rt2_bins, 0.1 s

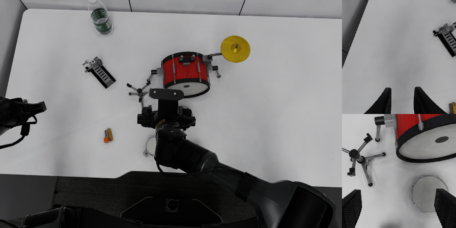R 308 45 145, 58 10 -81, 5 -99 -9, 75. L 264 386 256, 51 16 -85, 29 -96 -1, 22. Camera 100 16 864, 27 2 -96, 6 -100 0

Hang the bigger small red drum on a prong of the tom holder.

0 120 131 122 127 133 127 60 128 128 128 128 128 128 198
